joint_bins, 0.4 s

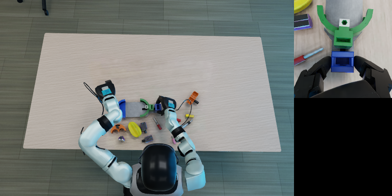R joints -50 -8 31 39 -29 31 -3, 361 -12 52, -4 51 -86, 99 10 2, 39, tips -12 58 127, -12 105 125, -47 42 56. L joints -110 72 -94 -10 -14 71 -17, 351 232 256, -1 0 -100, 98 19 -1, 94, tips 19 25 124, 20 136 130, 46 40 54. Camera 59 57 1200, 30 0 -95, 3 -100 1

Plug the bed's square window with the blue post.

130 128 128 126 128 129 128 147 127 125 128 127 130 128 128 128 128 128 128 128 128 128 128 128 255 128 128 128 128 128 128 128 128 128
